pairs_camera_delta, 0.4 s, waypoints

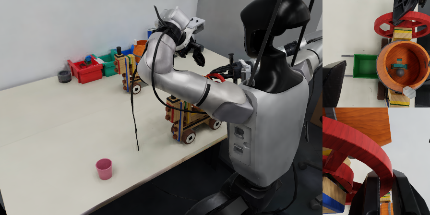R 176 -111 909, -97 19 -13, -13 -91 -40, 10. L 98 -149 836, 50 40 77, 64 44 -63, 74. Camera 625, 0 -82 -57

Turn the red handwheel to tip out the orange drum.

R: position x=-13 y=-1 z=+20 rotation rx=-21.7 ry=+9.2 rz=-13.2 grip=-10 | L: position x=-1 y=+1 z=+2 rotation rx=-0.2 ry=-0.5 rz=+0.2 grip=+1
